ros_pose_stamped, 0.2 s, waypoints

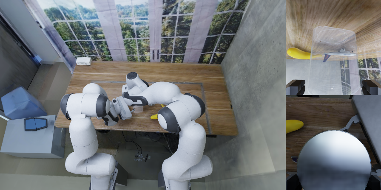R 509 53 162, 2 -4 -100, -5 100 -4, 77. L 475 91 91, 44 -86 -26, 89 45 0, 76. Camera -116 -43 1235, 52 3 -86, 4 -100 -2
right_pose: {position: {x: 0.5088, y: 0.0527, z: 0.1625}, orientation: {x: -0.024, y: 0.999, z: -0.019, w: 0.009}}
right_gripper: {position: 0.0769}
left_pose: {position: {x: 0.4753, y: 0.0912, z: 0.0912}, orientation: {x: 0.415, y: 0.675, z: -0.317, w: 0.520}}
left_gripper: {position: 0.0759}

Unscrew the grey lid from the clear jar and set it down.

right_pose: {position: {x: 0.5116, y: 0.0562, z: 0.1655}, orientation: {x: -0.029, y: 1.000, z: -0.002, w: -0.001}}
right_gripper: {position: 0.0619}
left_pose: {position: {x: 0.4746, y: 0.0895, z: 0.0921}, orientation: {x: 0.416, y: 0.676, z: -0.319, w: 0.518}}
left_gripper: {position: 0.0780}
